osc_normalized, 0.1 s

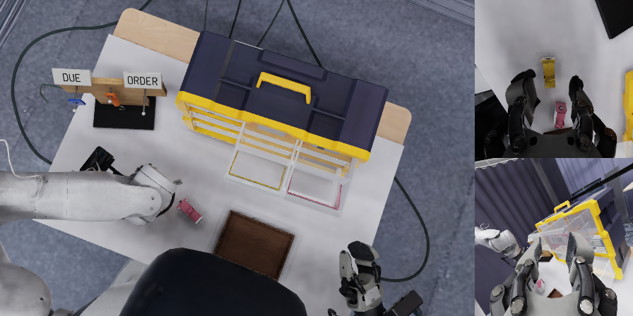R 272 -213 298, 72 59 36, 69 -55 -47, 37. L 256 259 95, 11 32 -94, 97 -25 3, 47. Camera 204 -8 1376, 14 5 -99, 36 -93 0

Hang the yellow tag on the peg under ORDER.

[0.000, 0.000, 0.000, 0.000, 0.000, 0.000, 0.38, -0.011, 0.002, -0.025, -0.016, 0.009, 0.014, 0.20]
